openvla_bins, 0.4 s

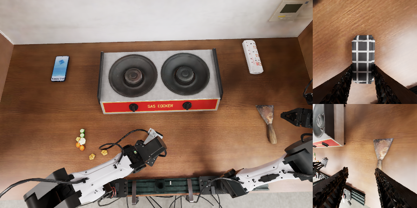R 524 49 766, -44 -6 90, 88 14 45, 54. L -33 200 851, 14 5 99, 86 48 -15, 45. Camera 899, -1 -36 -93

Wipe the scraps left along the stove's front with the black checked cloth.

128 128 128 128 128 128 147 128 128 128 128 128 128 0
